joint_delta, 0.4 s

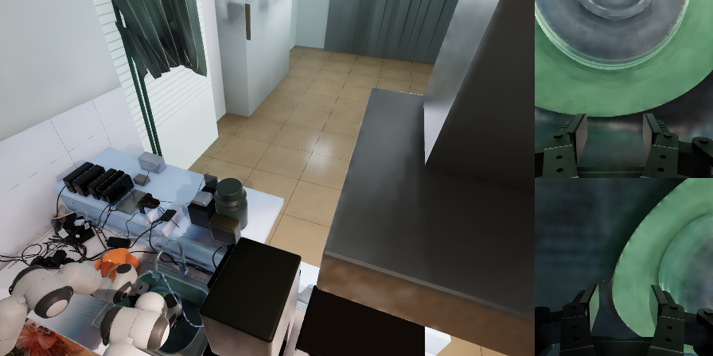R joints 0 47 17 -123 13 178 129, 535 -61 -101, 11 24 -96, -7 97 24, 41. L joints -21 42 9 -122 -18 158 41, 520 162 -93, -7 1 -100, -99 -12 7, 43. Camera 64 -785 1512, 70 28 -66, 37 -93 0

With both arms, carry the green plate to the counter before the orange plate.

R430565554540505497477487 L488516502492500545490489
